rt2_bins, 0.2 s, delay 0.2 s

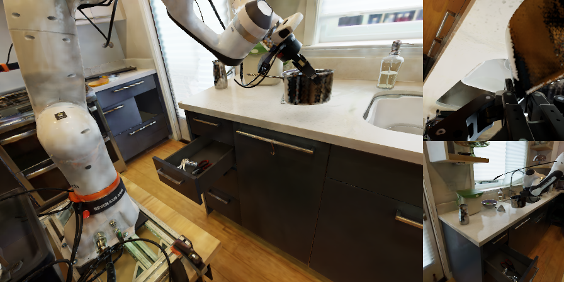R 629 -358 159, 30 -59 -75, 86 50 -5, 8. Camera -94 -567 377, 61 61 -51, 65 -75 -14

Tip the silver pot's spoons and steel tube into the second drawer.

0 142 118 112 128 129 128 254
